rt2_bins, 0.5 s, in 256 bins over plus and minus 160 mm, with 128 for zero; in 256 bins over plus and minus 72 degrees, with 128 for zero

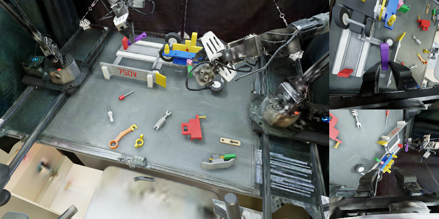R -18 -140 244, 42 57 -71, 28 66 70, 34. L 140 164 174, -5 -44 -90, -92 -33 21, 20. Camera -563 -161 708, 57 15 -81, 25 -97 -1

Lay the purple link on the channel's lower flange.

0 102 156 131 97 100 179 111 53 57 136 108 113 85 229
